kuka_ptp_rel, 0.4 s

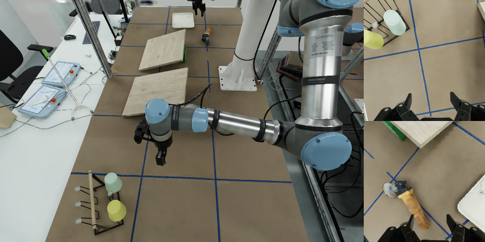R joints 64 -119 119 -68 139 -8, 275 -630 171, -12 15 -98, 65 -74 -20, 78. L joints -89 -86 -105 -82 -136 7, 463 775 254, -1 0 -100, -17 -99 0, 87. Camera 374 1121 1000, 3 -57 -82, -100 -3 -1

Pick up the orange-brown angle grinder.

R: PTP_REL {A1 -4.05, A2 -0.88, A3 -0.20, A4 4.03, A5 -0.79, A6 -0.78}
R: GRIP(78.0)
